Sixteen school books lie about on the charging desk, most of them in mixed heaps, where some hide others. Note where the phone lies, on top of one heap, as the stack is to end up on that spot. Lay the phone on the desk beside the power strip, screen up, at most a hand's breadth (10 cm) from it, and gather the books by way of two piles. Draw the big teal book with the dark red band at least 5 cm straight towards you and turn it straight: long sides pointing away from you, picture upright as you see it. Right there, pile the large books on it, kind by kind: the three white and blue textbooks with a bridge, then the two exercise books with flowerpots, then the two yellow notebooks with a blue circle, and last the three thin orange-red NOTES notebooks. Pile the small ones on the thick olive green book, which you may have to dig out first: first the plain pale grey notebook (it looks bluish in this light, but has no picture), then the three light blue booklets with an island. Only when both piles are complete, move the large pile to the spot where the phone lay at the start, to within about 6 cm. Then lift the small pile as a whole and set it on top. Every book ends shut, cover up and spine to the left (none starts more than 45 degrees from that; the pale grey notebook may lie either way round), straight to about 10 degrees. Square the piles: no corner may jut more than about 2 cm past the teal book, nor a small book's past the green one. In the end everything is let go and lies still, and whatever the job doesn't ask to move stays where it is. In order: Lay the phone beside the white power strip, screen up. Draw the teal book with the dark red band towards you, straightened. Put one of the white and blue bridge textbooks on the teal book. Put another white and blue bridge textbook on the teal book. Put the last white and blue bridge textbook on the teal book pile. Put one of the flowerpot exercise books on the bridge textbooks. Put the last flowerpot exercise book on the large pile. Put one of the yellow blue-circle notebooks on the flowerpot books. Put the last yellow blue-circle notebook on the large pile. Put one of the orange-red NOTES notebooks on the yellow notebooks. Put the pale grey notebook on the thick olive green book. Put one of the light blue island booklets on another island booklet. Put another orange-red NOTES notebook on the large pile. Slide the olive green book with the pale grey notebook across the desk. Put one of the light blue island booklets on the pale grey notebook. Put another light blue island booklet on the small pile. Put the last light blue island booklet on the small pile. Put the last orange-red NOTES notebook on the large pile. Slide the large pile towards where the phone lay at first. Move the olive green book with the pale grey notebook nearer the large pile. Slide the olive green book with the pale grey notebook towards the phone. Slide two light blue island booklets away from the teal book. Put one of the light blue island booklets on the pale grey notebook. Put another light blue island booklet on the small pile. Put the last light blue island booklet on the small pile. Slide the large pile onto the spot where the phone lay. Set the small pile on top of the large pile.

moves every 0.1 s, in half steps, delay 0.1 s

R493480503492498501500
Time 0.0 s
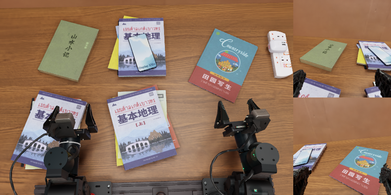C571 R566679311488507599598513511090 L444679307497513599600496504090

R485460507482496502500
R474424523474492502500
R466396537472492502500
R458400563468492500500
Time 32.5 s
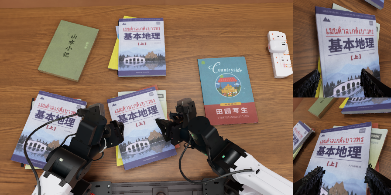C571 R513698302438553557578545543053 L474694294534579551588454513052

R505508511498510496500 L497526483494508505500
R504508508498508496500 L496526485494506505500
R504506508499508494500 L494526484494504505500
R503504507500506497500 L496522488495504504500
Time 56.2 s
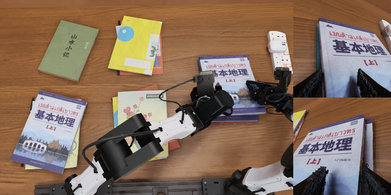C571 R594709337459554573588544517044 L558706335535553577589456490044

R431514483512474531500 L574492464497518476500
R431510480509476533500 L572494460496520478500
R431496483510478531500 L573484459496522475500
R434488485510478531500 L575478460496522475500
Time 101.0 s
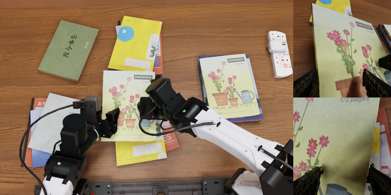C571 R505698313457584534590541512059 L475694309539556573590462481058

R541430494508470530500 L652448527500508476500
R545436495508468530500 L661436533505506476500
R549444496509466529500 L665432533506504475500
R552450495509466529500 L667426537506502475500
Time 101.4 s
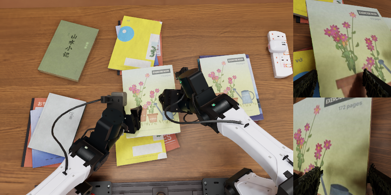C571 R524695319456582538590543511059 L495696313539560570591462482058

R553452498510466527500 L669424538507502473500
R553454501512468525500 L670424537508502474500
R553454508514468525500 L668424536508502474500
R553452515517468524500 L669424534508502474500
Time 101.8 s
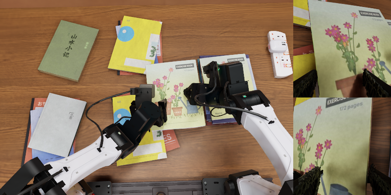C571 R542695323456581539590543511059 L513696319538560570591462484058

R554450524520470524500 L669424531507502476500
R555448534523472523500 L668430526506504477500
R557446538525474520500 L669432521506504477500
R559446542526474518500 L668432518506504477500
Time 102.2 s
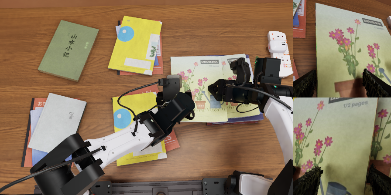C571 R565696328456580541589543511059 L535694327536559572592462485058

R559448544527476517500 L666434514503504478500
R561450548527478517500 L666434512503506478500
R557474545527480514500 L658456509505506476500
R549496545525482513500 L649476505505506476500
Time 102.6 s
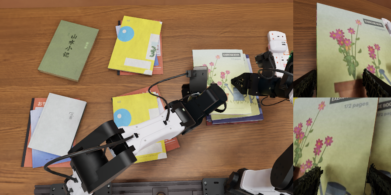C571 R582695333457578545590542513059 L552693333535559573591462486058

R514518529521482515500 L615504493504506481500
R485528521517482517500 L589516482502508480500
R463518511515482518500 L566510476501508481500
R454520499506486519500 L557504472500510483500
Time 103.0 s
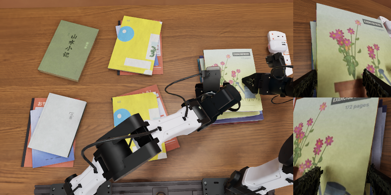C571 R590704336457577546590540517059 L560702335535558573591461487058

R451510497505488521500 L554494469499510484500
R451504497505490521500 L552492468499512484500
R467498499504492512500 L535492475501506491500
R482494502502494504500 L516494484505500496500
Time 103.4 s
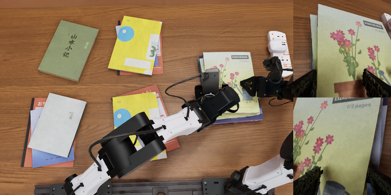C571 R590709336457578546590540518059 L560706335534558574592461488058

R497492505503496500500 L501492491507494500500
R511492505502498494500 L487496498507490505500
R524486515506498492500 L480492498507492505500
R534478524511498491500 L475486497506494502500
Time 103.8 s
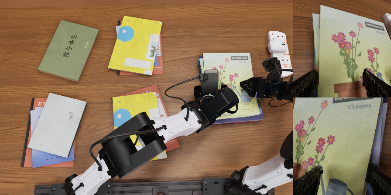C571 R591709336458578546591538519059 L558708335532559574592463489058

R543460536518500488500 L478468497506496499500
R545446544522498486500 L486438500509496494500
R538422547525498486500 L498398503512496489500
R531406546525498486500 L507374507513496485500
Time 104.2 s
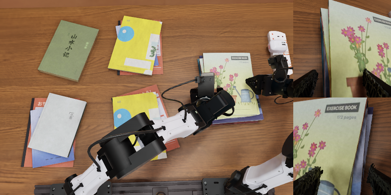C571 R597705340462577551592532521059 L556707334532559574593464489058

R500408503503498500500 L499376504510496493500
R473410462481500513500 L496380502506496499500
R478422472489500509500 L499398504508496496500
R496438502507500497500 L509410509510496490500
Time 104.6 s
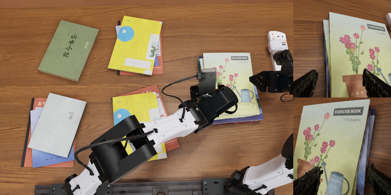C571 R595697335457580542590540517059 L555698333530561573594467490058

R504452512512500494500 L509428509510496490500
R501458508511500495500 L507436507511496491500
R501460508511500495500 L507438507510496490500
R501460508511500495500 L507438507510496490500
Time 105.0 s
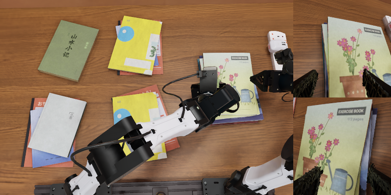C571 R595696335457579543590539518059 L555697333530561574594466490058

R501464508508500496500 L507442507509496491500
R500478507 L505458503506498495500
R499490504 L502482501
L500504497
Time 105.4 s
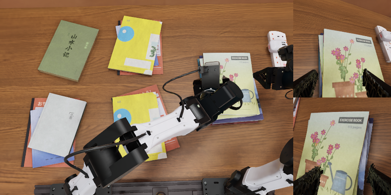C571 R596692337460579547591535520059 L556689335531556577592463490058

L500508497
L501508498
L501508498
L501508498
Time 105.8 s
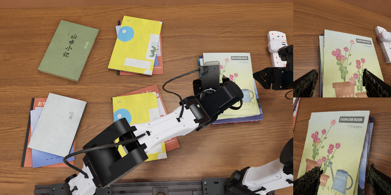C571 R595692337459579546591536519059 L555689334531556577592463490058

L501508498
L500506500
L500506500
L500506500
L501506498
R475504490 L479508488
R453504479 L456510479
R418506464503500502500 L421512463496500502500
R396510453505500503500 L403502454493502500500
R381514443505502506500 L389494449490502497500
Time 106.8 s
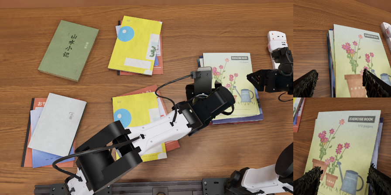C571 R585691333459577549591535522059 L546692329530559575593466490058

R379518439506506509500 L383498451485504497500
R379520436505508511500 L379506449482504497500
R381524436503510510500 L380514445480504498500
R385526438501512508500 L381520440478506499500
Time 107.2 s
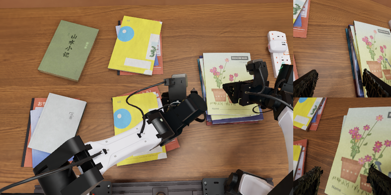C571 R560690324454568557589534530059 L523690320530564570593464493058

R389530439500514510500 L383520440477506498500
R395532441499518509500 L383520440477506498500
R399534441500520507500 L387520438478508499500
R406534446501524506500 L389522436478510499500
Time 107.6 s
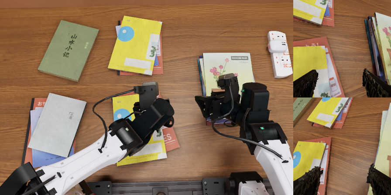C571 R536690313448561560585537537059 L501690311529572563593464497058

R414536452502528504500 L391524435478510499500
R421538459503530502500 L394526435478510497500
R425538464504534501500 L397528435478512497500
R439548472504534498500 L411536439482514497500
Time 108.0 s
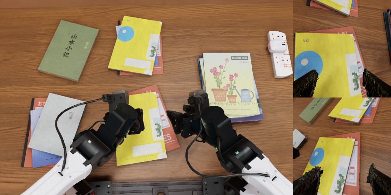C571 R514691303444556561583540539059 L480692302528577557593464503058

R452554478503534495500 L426542443485516497500
R485564494502532494500 L458554456490518497500
R507566505505528493500 L483560468492518497500
R525552510503522492500 L502546480494516498500
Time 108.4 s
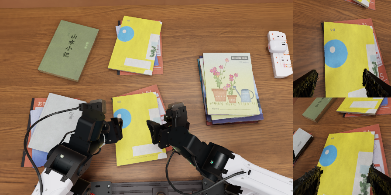C571 R506697300448554566585541533059 L471696297530578554593464501058

R528540505503516490500 L504532483494510498500
R524524505503512492500 L505518489497506498500
R520522502503508492500 L504518491495504497500
R522524501501506491500 L503520492495504497500
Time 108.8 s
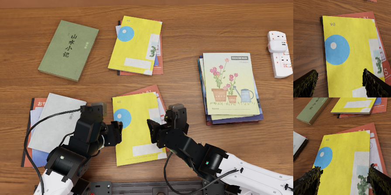C571 R507699301451555568587540530059 L472698296532579552593464498058

R520524499501506491500 L503518492495504497500
R516520502502504494500 L503514492
R509510501 L502508497
R504504501 L501504498
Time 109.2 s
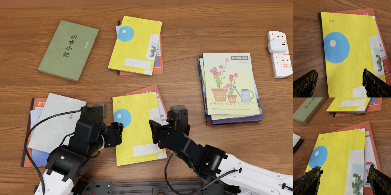C571 R509702301454556569588538528059 L472700295533579551593463497058

R503502500
hold
hold
hold
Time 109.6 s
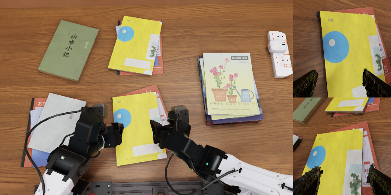C571 R510702301455556569589537528059 L472700295534579551593462497058

hold
R495522504 L501524506
R490544507 L505546511
R495568504496500495500 L504566505
R500576503496500492500 L502572501
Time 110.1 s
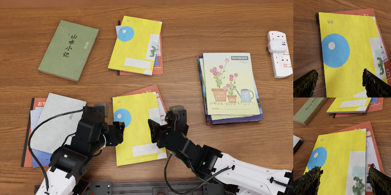C571 R507707302453554570588539528059 L473706298534578552592462497058

R503562502496502495500 L500558497
R507550500496502495500 L499546494
R507532500 L499530494
R503522502 L500518497
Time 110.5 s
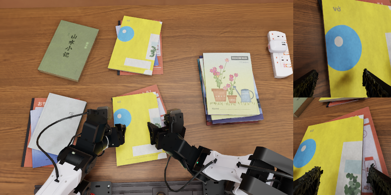C571 R507715302454556569588538528059 L473715297534580550593462498058

R503516502 L500514497
R503516502 L501514498
R503512502 L501510498
R503508502 L501506498
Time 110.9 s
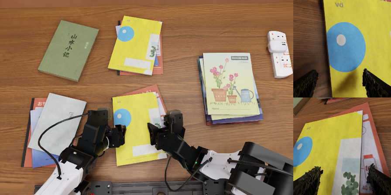C571 R507718302455556569588537528059 L473717297534580550593462498058

R503504502
R503502502
R503502502
R503502502
R503502502
R503502502
hold
R494502488 L510500493
R485502477501500498500 L522500483500498500500
